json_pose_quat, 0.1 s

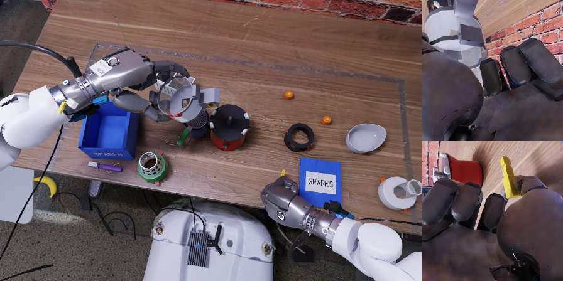R 380 -154 46, 77 -4 -64, -11 -99 -6, 10, tips -45 -154 226, -45 -171 228, -20 -138 138, 3 -141 131, 16 -149 122. L 481 137 261, 11 -55 -83, 94 -21 26, 87, tips -82 123 214, -85 225 213, -36 150 119, -14 155 117, 2 161 108. Camera 187 0 810, 36 6 -93, 17 -99 0
{"right": {"position": [0.380, -0.154, 0.046], "rotation": [0.005, -0.904, 0.063, -0.424], "gripper": 0.010, "thumb": [-0.045, -0.154, 0.226], "index": [-0.045, -0.171, 0.228], "middle": [-0.020, -0.138, 0.138], "ring": [0.003, -0.141, 0.131], "little": [0.016, -0.149, 0.122]}, "left": {"position": [0.481, 0.137, 0.261], "rotation": [0.264, 0.768, 0.570, -0.126], "gripper": 0.087, "thumb": [-0.082, 0.123, 0.214], "index": [-0.085, 0.225, 0.213], "middle": [-0.036, 0.150, 0.119], "ring": [-0.014, 0.155, 0.117], "little": [0.002, 0.161, 0.108]}}

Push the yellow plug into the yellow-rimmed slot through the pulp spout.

{"right": {"position": [0.383, -0.136, 0.082], "rotation": [0.020, -0.897, 0.099, -0.430], "gripper": 0.000}, "left": {"rotation": [0.265, 0.767, 0.570, -0.126], "gripper": 0.043}}
